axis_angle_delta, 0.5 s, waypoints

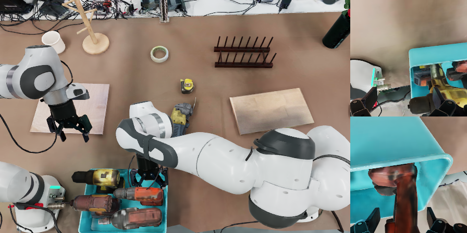R -35 59 124, -79 -6 -61, -5 -98 17, 76. L 154 333 223, -55 -7 -83, -9 -98 15, 88. Camera -155 -28 1072, 42 -1 -91, -4 -100 -1

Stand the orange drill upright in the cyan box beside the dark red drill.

right position: 6.3 -0.2 6.3; rotation: 0.03 -1.00 -0.02 8.1; gripper: 8.8
left position: 0.1 0.1 0.0; rotation: -0.28 -0.89 0.36 0.2; gripper: 8.8
